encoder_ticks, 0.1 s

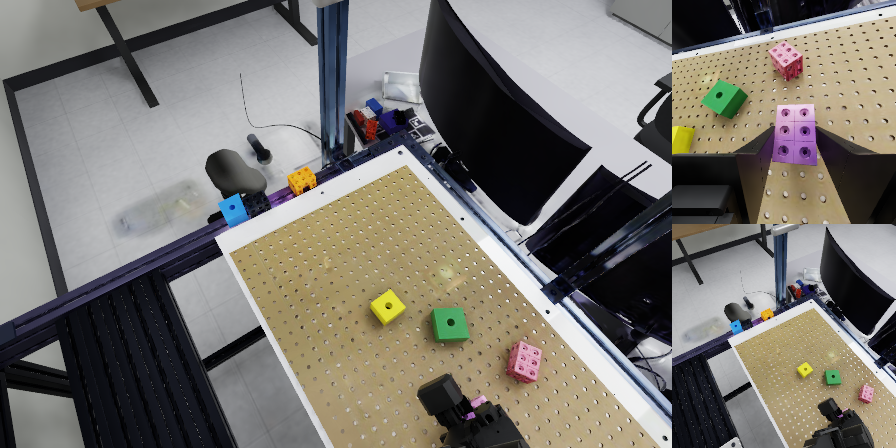R joints -18 91 43 -4 -19 -6, 376 -61 63, 66 13 -74, -2 -98 -19, 40. Camera 163 33 754, 27 43 -86, 84 -54 0
1845,3080,2543,1997,1828,1981,40

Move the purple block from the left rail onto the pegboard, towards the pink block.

1845,3103,2529,2031,1827,1982,0
